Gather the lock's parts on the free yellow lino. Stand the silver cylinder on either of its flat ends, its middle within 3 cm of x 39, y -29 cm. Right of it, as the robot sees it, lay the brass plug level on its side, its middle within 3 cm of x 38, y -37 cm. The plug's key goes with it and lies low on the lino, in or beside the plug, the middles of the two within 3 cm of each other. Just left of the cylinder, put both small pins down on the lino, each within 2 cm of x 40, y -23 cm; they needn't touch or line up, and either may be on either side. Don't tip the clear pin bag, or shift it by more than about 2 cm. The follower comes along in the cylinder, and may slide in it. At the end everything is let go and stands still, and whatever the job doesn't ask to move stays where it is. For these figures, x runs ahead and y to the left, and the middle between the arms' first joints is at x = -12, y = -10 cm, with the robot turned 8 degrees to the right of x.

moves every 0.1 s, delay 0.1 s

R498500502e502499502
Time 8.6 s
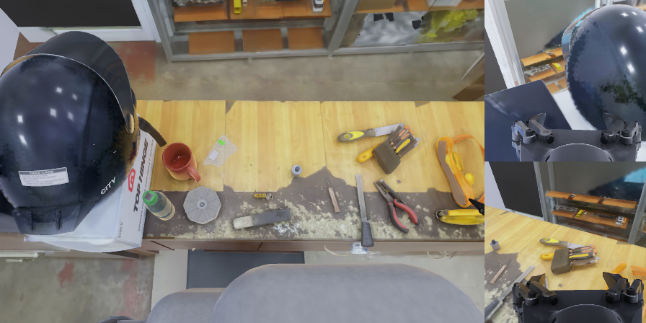C570 R644680299457558570587504550090e625654173 L361637297538557573588501453089e377630175

R493500509500497498500e506498507
R484501519499492496500e513494515
R474501530499488494500e520491524
R466501538499485493500e524488532
R457502543499483491500e526485539
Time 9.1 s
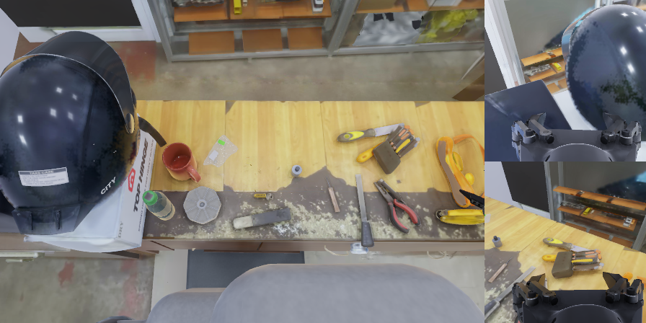C570 R639681307454561565581500558090e630651180 L361637297538557573588501453089e377630175

R448503546499480489500e527481546
R439504546499477487500e527476553
R434506545499475486500e525472560
R428508541499473485500e521468565
R424510535499472484500e516465569
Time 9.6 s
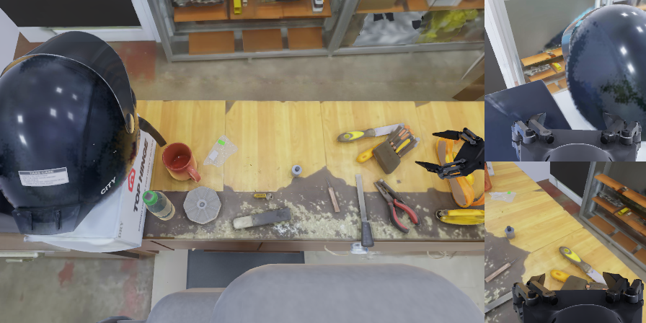C570 R613684330448572546555486583090e641640204 L361637297538557573588501453089e377630175

R421513528499472483500e509462572
R421516521500471483500e502459573
R421521511499470483500e494458574
R427524504499470482500e486455573
R433523498500470481500e478454570
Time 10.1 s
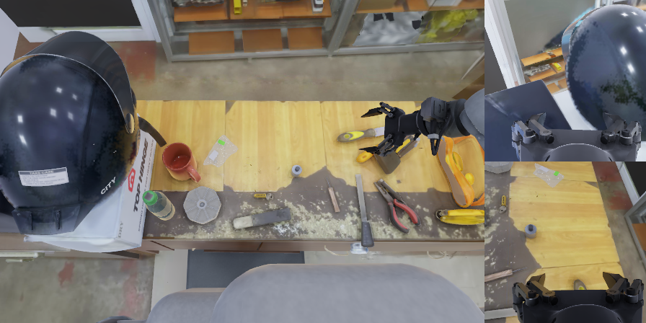C570 R579691341453585524511478597090e645624235 L361637297538557573588501453089e377630175

R440525492500472482500e471456565
R448526486500473483500e466458559
R457527483499474483500e461460554
R465526481499475484500e458463549
R473525480499477485500e457466542
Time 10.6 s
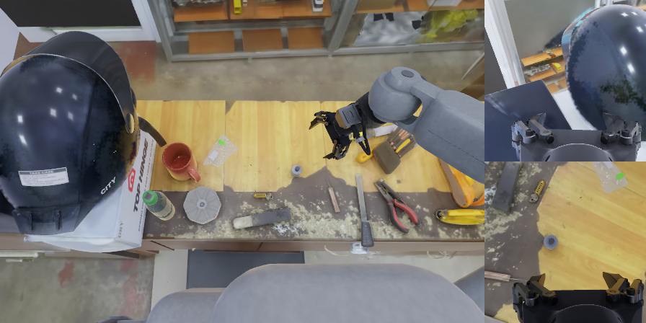C570 R550704337475597506456483588090e629602267 L361637297538557573588501453089e377630175

R480522480499480486500e457470535
R486519482499482487500e460475529
R491516485499485489500e464479522
R494513487499488492500e470484517
R497510489499491494500e478488511
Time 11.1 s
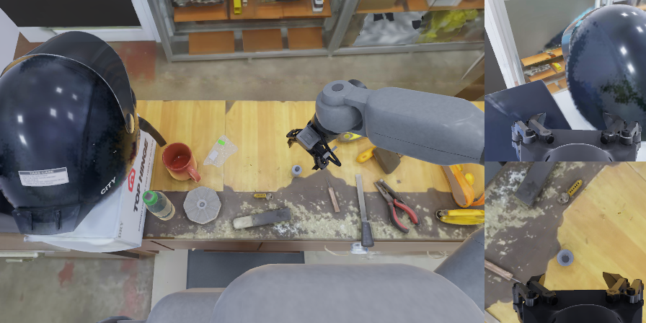C570 R542714330495600501430496571090e610589282 L361637297538557573588501453089e377630175

R499506493500494496500e486493506
R499503496500497498500e494497503
R500501497
R500500497
R500501497
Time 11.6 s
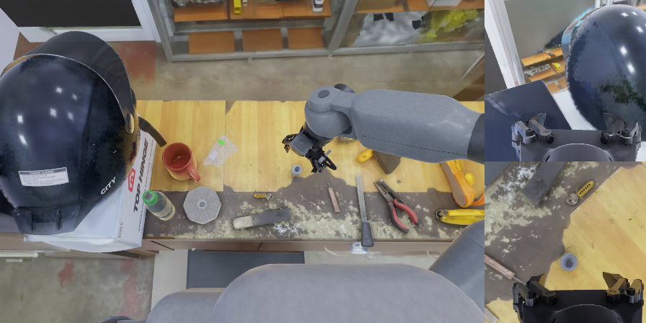C570 R542716328499600500425499566090e605587284 L361637297538557573588501453089e377630175

R500501497
R500500498
hold
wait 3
R499507495500500500462
R498515490500500500462
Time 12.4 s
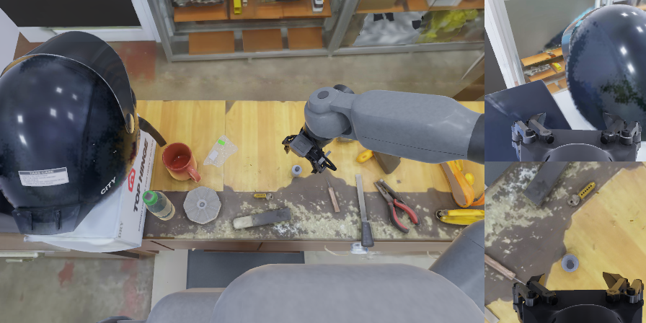C570 R542716328499600500425499566085e605587285 L361637297538557573588501453089e377630175

R499521490499500500473
R499522493499500500491
R500518497
R501515498
R501509501
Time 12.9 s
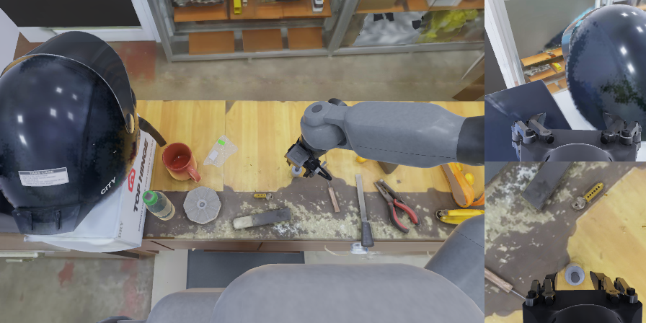C570 R541725324499600500425499566053e604590287 L361637297538557573588501453089e377630175

R501505502
R500501504501501500462
R501500504501501500462
R501500503500500500474
R501500503500500500485
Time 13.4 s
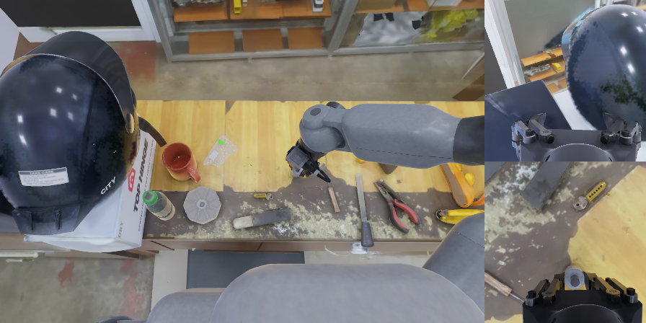C570 R541727324499600500425500566031e604591288 L361637297538557573588501453089e377630175

R501500504501501500485
R501500503501501500485
R500496502
R500491501
R500484501
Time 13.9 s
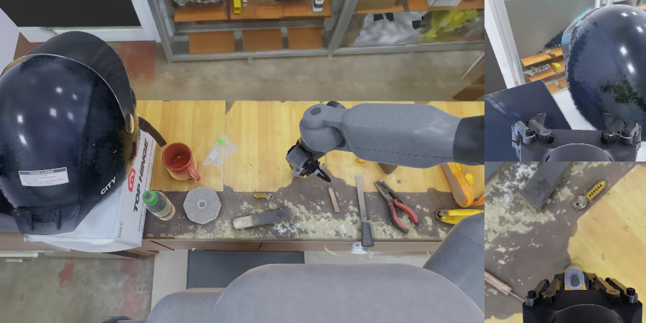C570 R541726324499600500425500566031e604591288 L361637297538557573588501453089e377630175

R499479500
R497485499
R497494497
R498499495
R498500495
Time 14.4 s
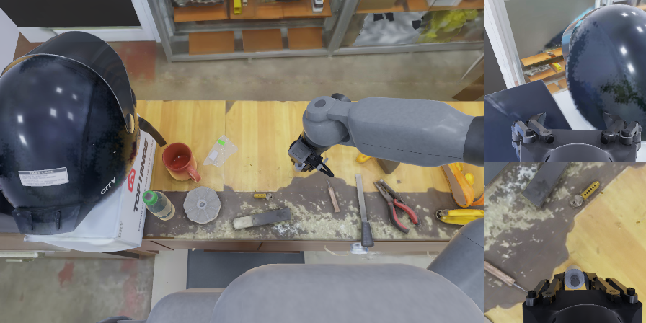C570 R542720326499600501425499567031e605588285 L361637297538557573588501453089e377630175

R498500495
R498500495
R498499497
R499499499
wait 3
R496499510500504500490
R494499520500508500490
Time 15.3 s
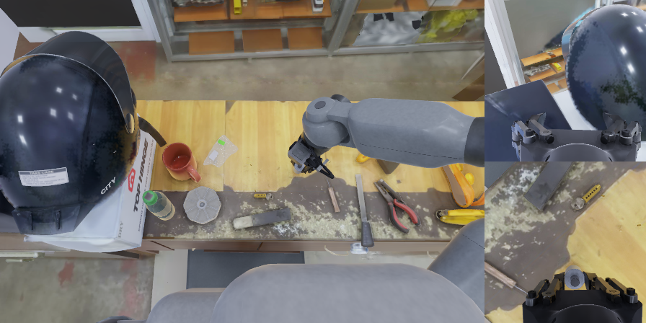C570 R541720325499600500426499567031e605588286 L361637297538557573588501453089e377630175

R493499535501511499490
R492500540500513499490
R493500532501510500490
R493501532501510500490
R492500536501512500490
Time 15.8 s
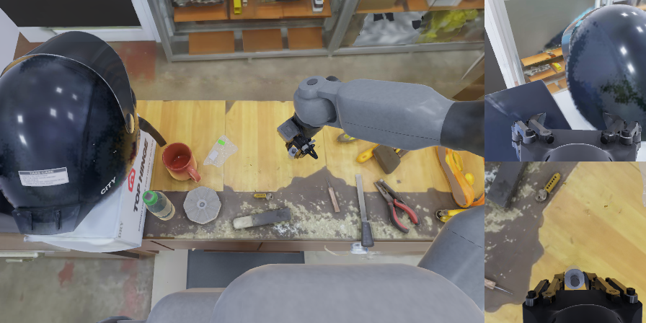C570 R537720337499600499439500579031e598591291 L361637297538557573588501453089e377630175

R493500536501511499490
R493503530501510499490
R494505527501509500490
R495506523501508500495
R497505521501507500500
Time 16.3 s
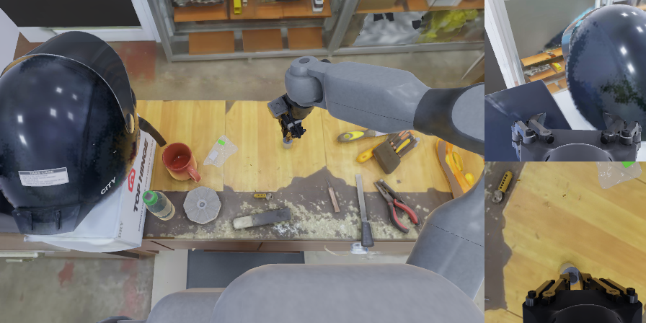C570 R534721350499600500453500589016e592595297 L361637297538557573588501453089e377630175

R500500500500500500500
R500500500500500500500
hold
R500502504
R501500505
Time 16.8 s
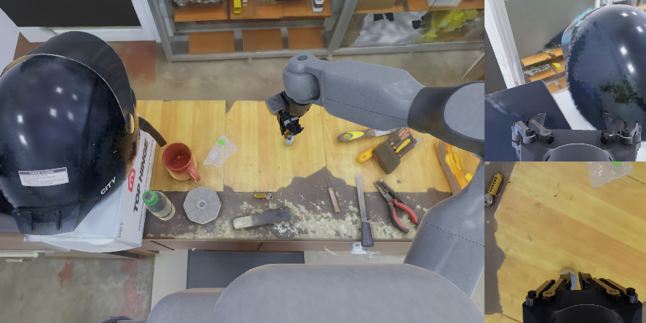C570 R532722352499600499456500590016e590596298 L361637297538557573588501453089e377630175

R501500504
R501500504
R501492504
R501484503
R501481504501500500536
R502484502501500500536
R505492500500499500526
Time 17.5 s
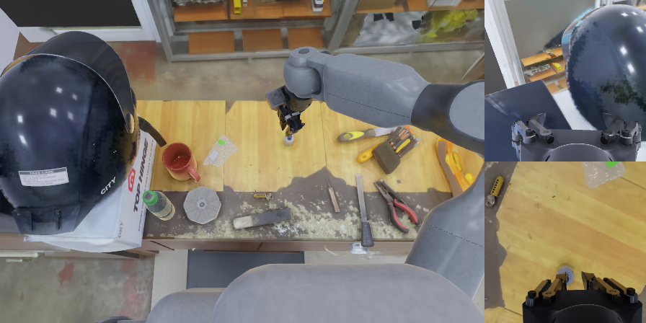C570 R533717353499600500456500590035e591594297 L361637297538557573588501453089e377630175

R506497497500498500508
R508500496
R508501496500498499500
R507501496
R507501496500498500500
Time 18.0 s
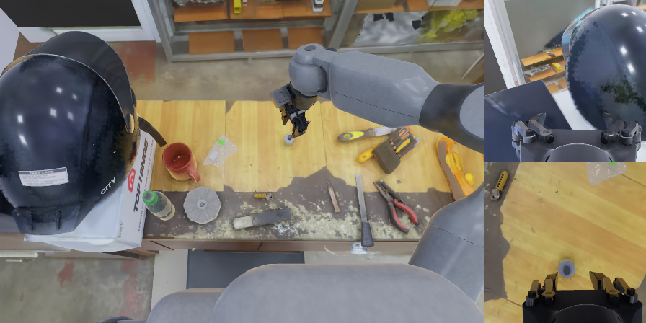C570 R535715353499600501454499589051e592592295 L361637297538557573588501453089e377630175

R505501496
R503501497
R501501497
R501501498
R501501498
R501501497
R501501498
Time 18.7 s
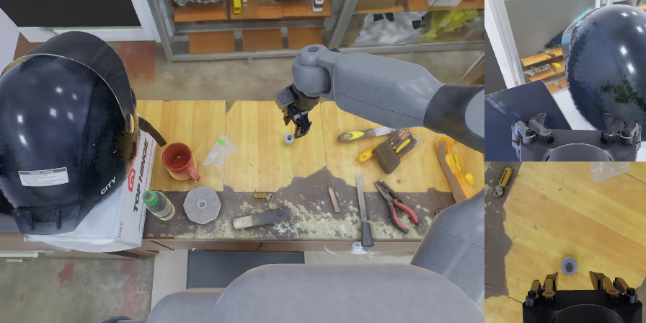C570 R537715353499600501453499588051e594592294 L361637297538557573588501453089e377630175

hold
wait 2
R500510498
R500519497
R501524495
R501524496
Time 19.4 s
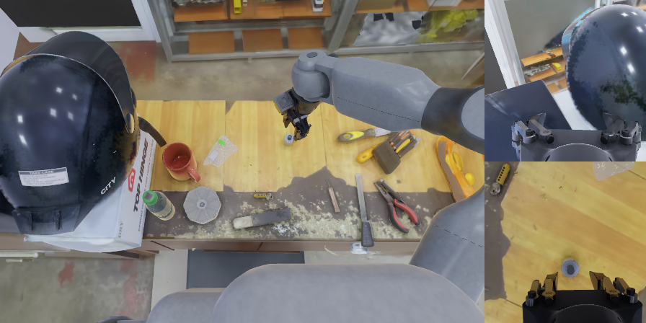C570 R537719352499600501453498588051e594594295 L361637297538557573588501453089e377630175

R500519498
R500515499
R500509502
R501504503
R501501505501500499464
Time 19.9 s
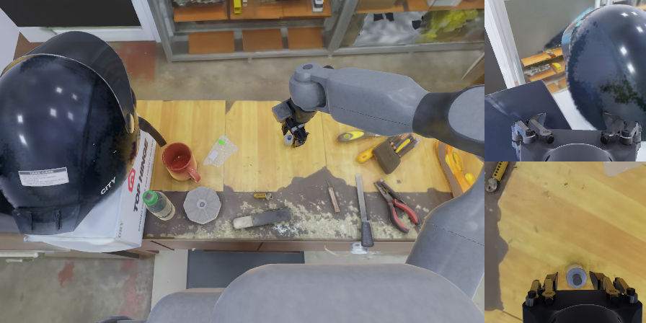C570 R537727350499600500452500588051e593598297 L361637297538557573588501453089e377630175

R501500505501500499464
R501499504500501500474
R501499504500501500485
R501499504501501500485
R500499503501500500485
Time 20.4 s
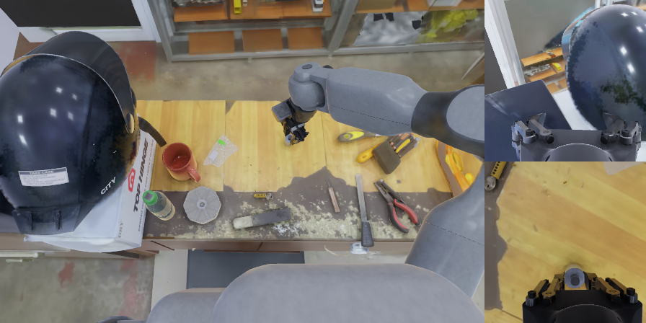C570 R537727351500600500452500588031e593598297 L361637297538557573588501453089e377630175

R500495501
R500491501
R500484501
R499479500
R498485499
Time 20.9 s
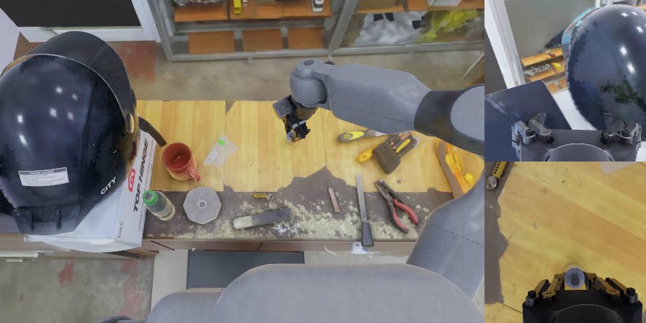C570 R538723352500600501453499588031e593596297 L361637297538557573588501453089e377630175

R497495497
R498500495
R498501496
R498501496
R498500496
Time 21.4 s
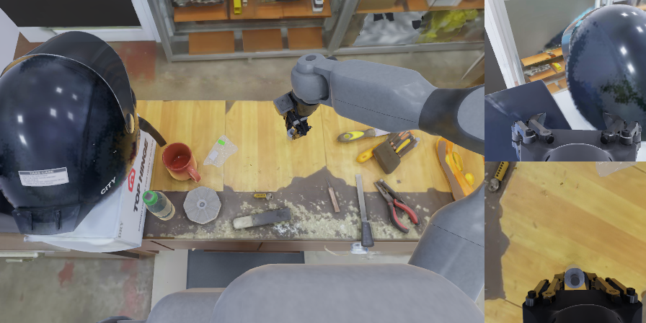C570 R538720352500600501453499588031e593594296 L361637297538557573588501453089e377630175

R498500497
hold
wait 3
R495499507500507500490
R491499514500514500490
R490503519500515500490
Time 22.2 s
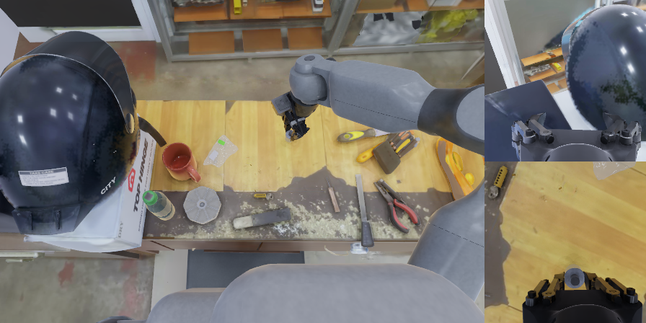C570 R536720352500600500459499591031e593595296 L361637297538557573588501453089e377630175

R493507517500513500490
R495508513500510500490
R497507509501505500490
R499507507e491499503
R500507505500502500490e491498503
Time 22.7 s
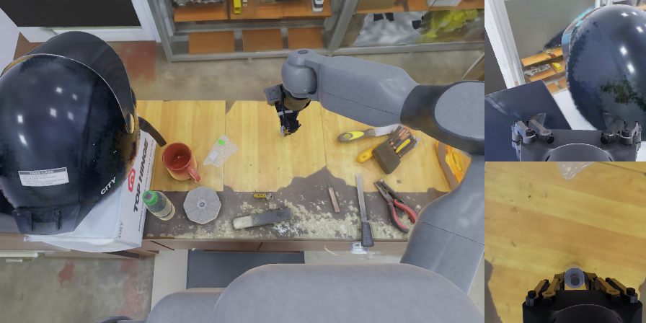C570 R533723357499600500474500597031e589599299 L361637297538557573588501453089e377630175

R503506506
R502505506
R502506504501502499490
R502506505
R501504504
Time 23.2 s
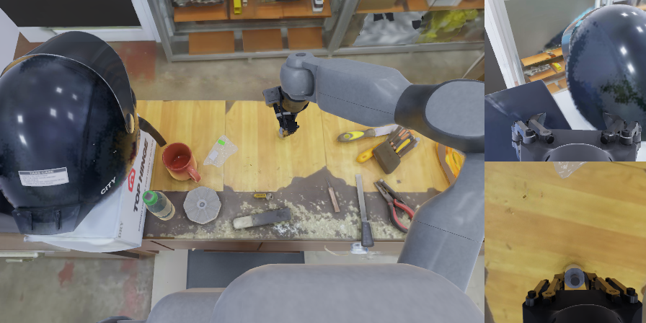C570 R532726357499600500476499597031e586599300 L361637297538557573588501453089e377630175

R502502504e493496501
R502500505e494495500
R503500505
R503500505
R503500504
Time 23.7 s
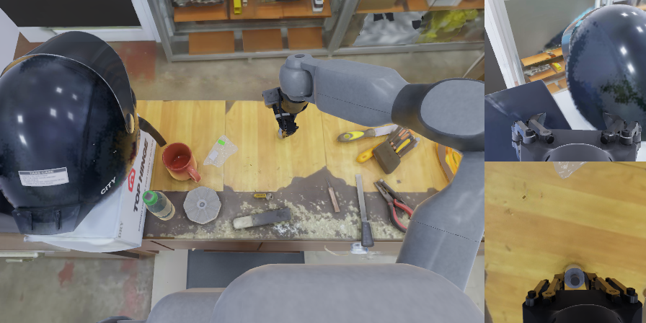C570 R532727357499600500476499597031e585598301 L361637297538557573588501453089e377630175

R502500503
R501500502
hold
hold
hold
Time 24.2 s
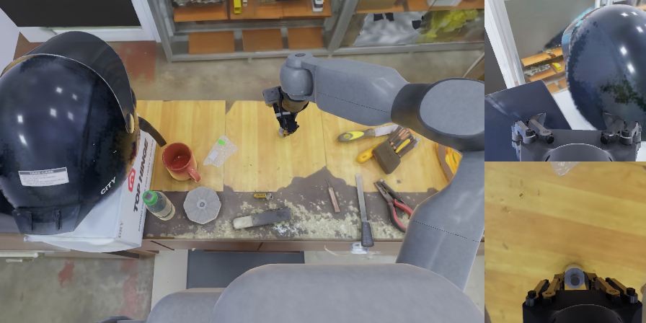C570 R533727358500600501477499597031e585598301 L361637297538557573588501453089e377630175

R500499500500500500516
R500498500500500500516
R500490500500500500513
R500481500
R499472500
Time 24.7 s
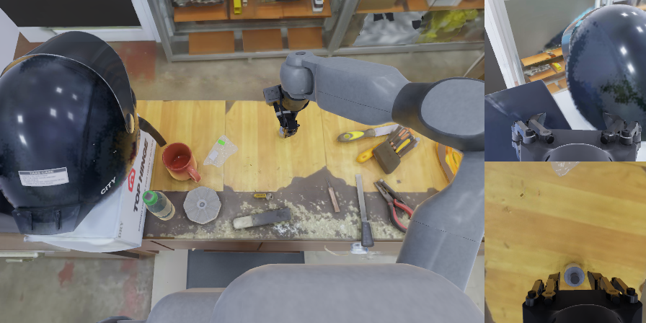C570 R533725358500600501477499597045e585597300 L361637297538557573588501453089e377630175

R498468498
R493471486500502502500e503475487
R490476475499504503500e506474485
R490490466499503502479
R489502463499503502479
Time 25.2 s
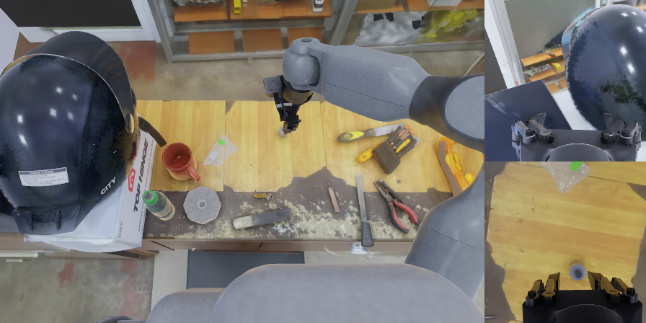C570 R531712354498600502482498598042e586587295 L361637297538557573588501453089e377630175

R487509459498503503485
R486508460499503503500e500487492
R486508460499503503500e495483492
R490507461499503501500
R489508460498503501500
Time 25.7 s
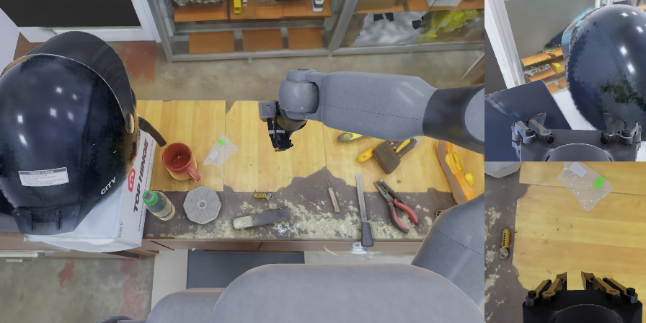C570 R525715338493600502490497599025e588583292 L361637297538557573588501453089e377630175

R486508459498503503500e497491495
R486508459498503503500e493488495
R491509460499502501500
R491509462499502501500
R490507465498502502500e489489497
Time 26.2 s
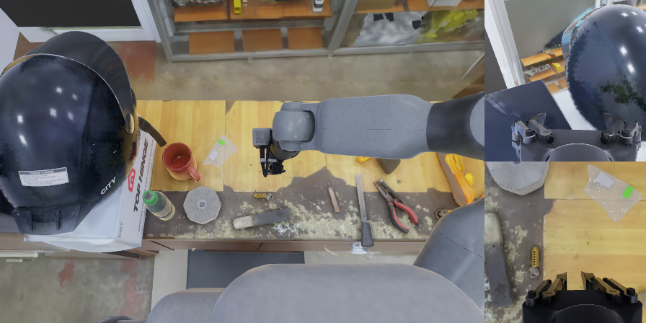C570 R519718322489599503498497600025e588580290 L361637297538557573588501453089e377630175

R492506471498502502500e482484496
R500503484
R500505485
R497507485499500500500e482489498
R497508482498500501500e478487498
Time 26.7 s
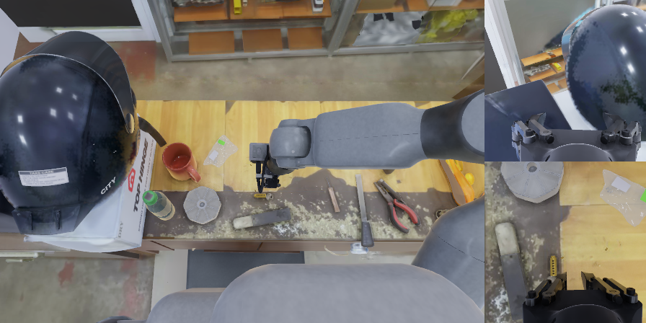C570 R515721314487599502501498600025e584577289 L361637297538557573588501453089e377630175

R502506487
R502505488499500499500
R499505488
R499505487499501500500e492497500
R498505487e491496500
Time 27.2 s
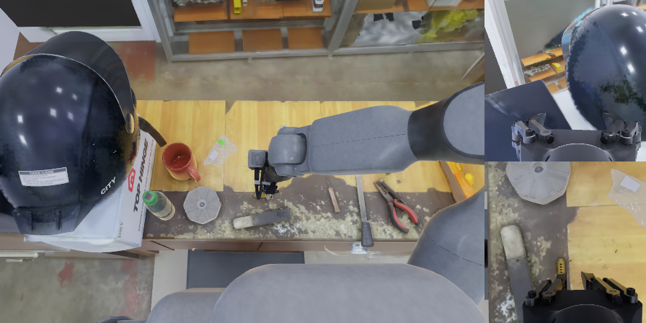C570 R514723311486599502503498600025e578574289 L361637297538557573588501453089e377630175

R501504487
R500503490
R501502491
R501501492
R500501493
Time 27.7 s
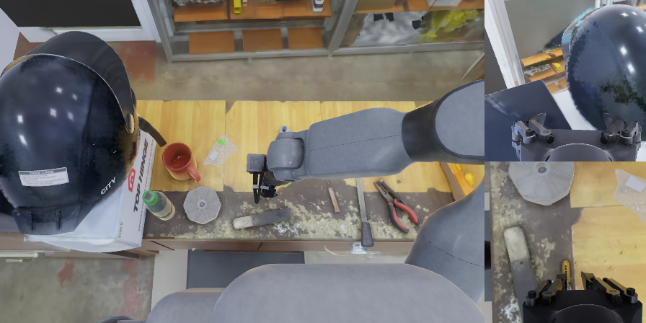C570 R514724309486599502503498600025e576573290 L361637297538557573588501453089e377630175

R500501493
R501501493
R501501495
R500500497
hold
hold
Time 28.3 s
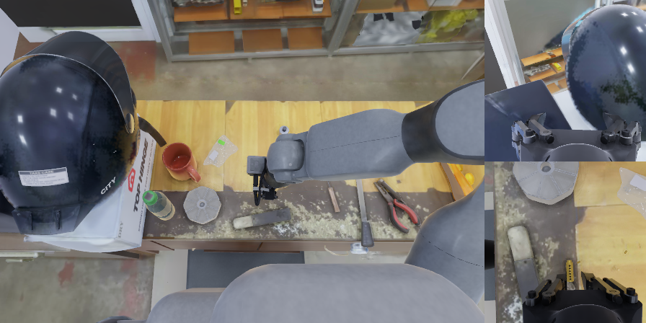C570 R514724308486599501503499600025e576573290 L361637297538557573588501453089e377630175

hold
hold
R500502499
R499504498
R499506497
R499505497
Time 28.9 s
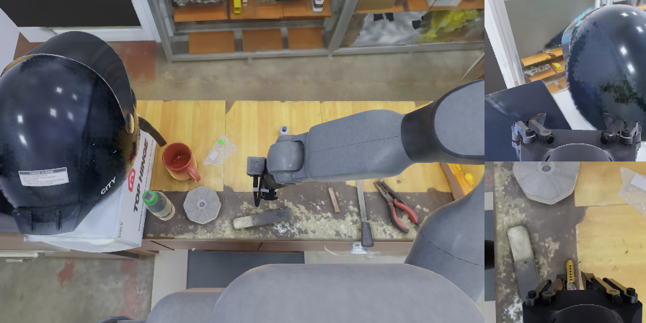C570 R514725307486599502503499600025e576574290 L361637297538557573588501453089e377630175

R500505498
R500506499
R500507499
R501505500
R501504501
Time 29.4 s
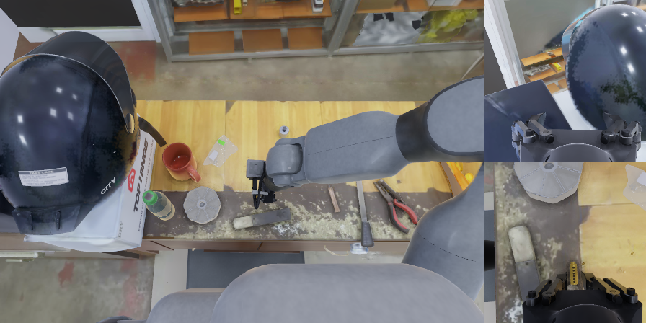C570 R514727306486599501503499600025e575576291 L361637297538557573588501453089e377630175

R501505502
R501506502
R501505503
R500505504
R500505505
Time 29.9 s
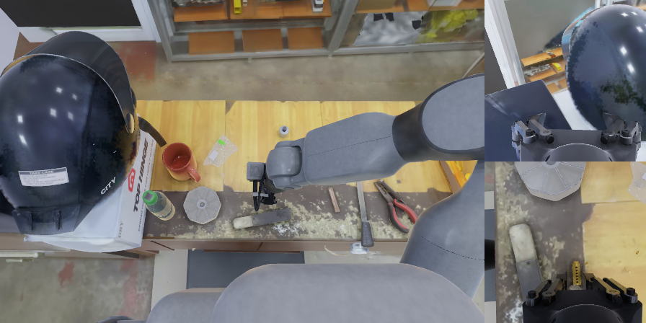C570 R514729305486599501503500600025e574577292 L361637297538557573588501453089e377630175

R500505506
R500500500500500500500
hold
hold
hold
R500501501500500500477
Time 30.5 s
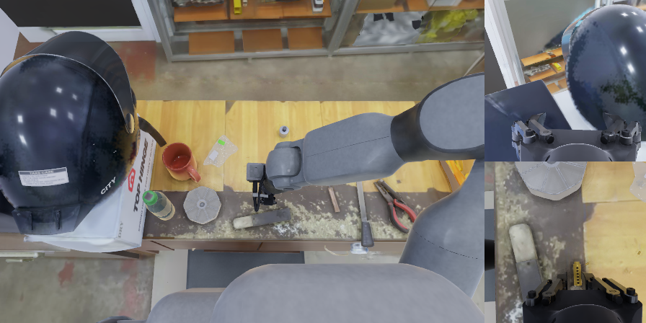C570 R514730305486599500503500600023e574578293 L361637297538557573588501453089e377630175

R500501501500500500477
R500501501500500500486
R500501501500500500490
R500496501500500500490
R500491501500500500490
